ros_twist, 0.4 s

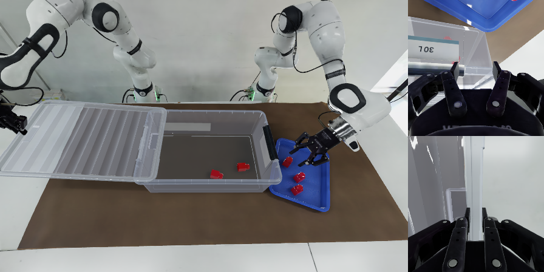R 535 -786 217, 1 -3 -100, -4 -100 3, 21. L 662 343 185, 22 -66 -72, 96 26 5, 59. Camera 1050 -68 864, -60 4 -80, 3 100 3

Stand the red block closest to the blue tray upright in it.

right_twist: {linear: {x: 0.000, y: 0.000, z: 0.000}, angular: {x: 0.00, y: 0.00, z: 0.00}}
right_gripper: {position: 0.000}
left_twist: {linear: {x: -0.015, y: -0.130, z: 0.065}, angular: {x: 0.40, y: 0.08, z: -0.08}}
left_gripper: {position: 0.058}
